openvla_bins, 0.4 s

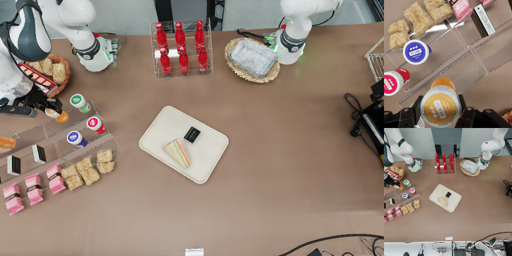R -552 -68 908, 4 38 92, -99 -8 7, 55. Camera 1051, -4 -38 -92

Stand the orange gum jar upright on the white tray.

128 126 122 128 128 128 45
